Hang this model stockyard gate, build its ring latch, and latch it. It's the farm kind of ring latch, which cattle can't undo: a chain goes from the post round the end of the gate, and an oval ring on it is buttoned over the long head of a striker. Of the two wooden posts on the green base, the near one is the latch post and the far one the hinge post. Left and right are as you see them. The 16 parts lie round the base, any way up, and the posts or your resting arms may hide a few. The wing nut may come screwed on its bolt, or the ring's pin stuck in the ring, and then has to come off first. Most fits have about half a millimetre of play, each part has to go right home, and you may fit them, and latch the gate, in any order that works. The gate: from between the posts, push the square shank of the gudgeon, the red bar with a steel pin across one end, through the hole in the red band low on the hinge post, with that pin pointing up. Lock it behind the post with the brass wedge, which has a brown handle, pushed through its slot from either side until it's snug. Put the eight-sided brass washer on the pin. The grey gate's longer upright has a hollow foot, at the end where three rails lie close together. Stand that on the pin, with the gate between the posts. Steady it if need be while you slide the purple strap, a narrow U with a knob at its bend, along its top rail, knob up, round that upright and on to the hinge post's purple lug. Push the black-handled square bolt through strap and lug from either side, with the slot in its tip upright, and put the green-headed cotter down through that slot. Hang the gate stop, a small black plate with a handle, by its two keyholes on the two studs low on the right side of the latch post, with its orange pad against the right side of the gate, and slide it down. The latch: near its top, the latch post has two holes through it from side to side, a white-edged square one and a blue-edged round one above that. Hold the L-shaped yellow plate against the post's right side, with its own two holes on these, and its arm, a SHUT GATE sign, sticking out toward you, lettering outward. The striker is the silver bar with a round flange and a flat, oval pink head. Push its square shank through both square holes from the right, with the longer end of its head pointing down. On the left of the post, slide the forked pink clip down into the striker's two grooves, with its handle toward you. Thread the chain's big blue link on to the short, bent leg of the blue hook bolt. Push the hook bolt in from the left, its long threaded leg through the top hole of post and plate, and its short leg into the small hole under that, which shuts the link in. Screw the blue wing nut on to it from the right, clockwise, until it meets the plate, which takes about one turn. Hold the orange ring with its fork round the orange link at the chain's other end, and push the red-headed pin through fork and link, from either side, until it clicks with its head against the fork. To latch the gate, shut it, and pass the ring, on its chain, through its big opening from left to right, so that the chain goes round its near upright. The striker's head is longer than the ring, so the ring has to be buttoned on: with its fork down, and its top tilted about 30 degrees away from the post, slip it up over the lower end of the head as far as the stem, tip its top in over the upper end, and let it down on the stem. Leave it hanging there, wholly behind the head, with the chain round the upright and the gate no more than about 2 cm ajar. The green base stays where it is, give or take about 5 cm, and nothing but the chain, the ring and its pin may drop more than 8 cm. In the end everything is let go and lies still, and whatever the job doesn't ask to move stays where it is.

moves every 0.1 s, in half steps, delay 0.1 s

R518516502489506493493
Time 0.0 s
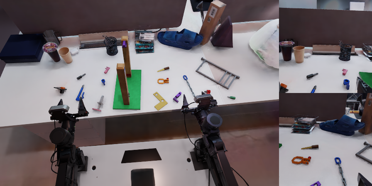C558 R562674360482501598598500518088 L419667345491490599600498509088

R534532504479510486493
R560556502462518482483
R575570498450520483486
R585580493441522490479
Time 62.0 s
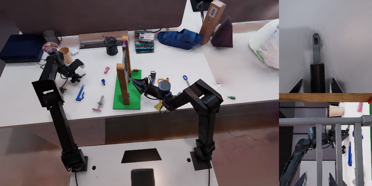C558 R484679384415500553499600499023 L395715406518595526569506428023

L502500500500500500485
L502500500500500500486
L502500500500500500486
L502500500500500500486
L500484498
L498470496
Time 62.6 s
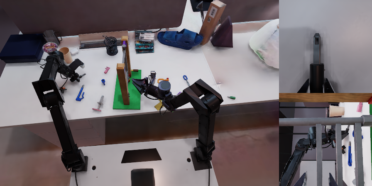C558 R484679384415500553499600499023 L395715407518595526569506428015

L497460494
L494452497
L496460498
L496468496
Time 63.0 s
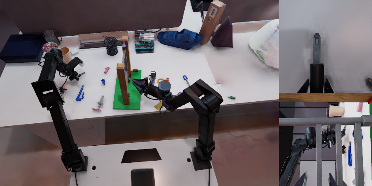C558 R484679384415500553499600499023 L395710406519595525569506428015

L496480498
L496484500
L496488502
L496488502
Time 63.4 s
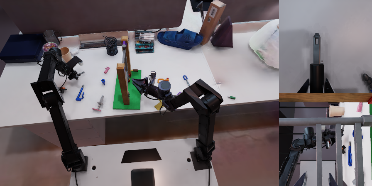C558 R484679384415500553499600499023 L395708405519595525569505428015

L496488502
L496488502
L498490502
L500494502
hold
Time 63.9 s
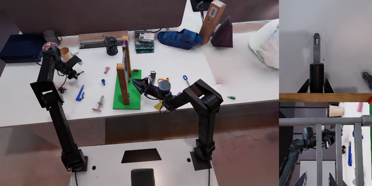C558 R484679384415500553499600499023 L394707406518595526569506428015

hold
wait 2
R505494472496496496500 L497482494
R510488447495490493500 L494464485
R512488407489480489500 L523438476502496496490
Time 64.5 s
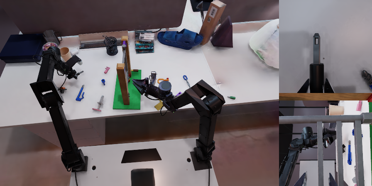C558 R485678381415501552500600498023 L394705405518595526569506428015

R513496381485474486500 L555422472502494496490
R501502379482470484500 L594416466501492492490
R492508390482472482500 L613420460499490492490
R485512414484476484500 L612430446499488490490
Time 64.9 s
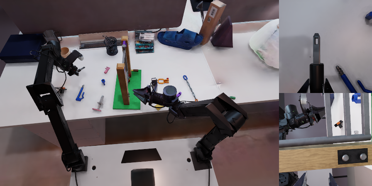C558 R486674360408510537507599492023 L405689399519594529571507430015

R483512432486480484500 L607434439499486492490
R487508454489486489500 L604442431499486492490
R489502469493490491500 L599448424499486492490
R494504485496496496500 L596456416499486490490
